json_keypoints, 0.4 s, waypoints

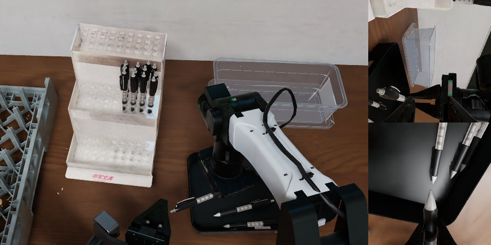R 332 -162 111, -11 -3 -99, -92 -37 11, 9. L 271 -43 168, 93 -34 -17, 19 1 98, 28. Camera 2 -7 879, 53 -10 -84, -4 -100 9
{"right": {"points": [344.2, -158.4, 229.8, 345.0, -156.1, 109.0, 318.2, -167.0, 112.1]}, "left": {"points": [159.9, -2.5, 189.3, 275.5, -42.6, 192.0, 266.5, -42.9, 144.7]}}

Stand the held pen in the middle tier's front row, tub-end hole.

{"right": {"points": [332.3, -105.1, 288.4, 340.4, -104.1, 168.2, 320.4, -105.7, 168.5]}, "left": {"points": [159.8, -2.8, 189.9, 275.2, -43.3, 191.8, 266.1, -43.4, 145.0]}}
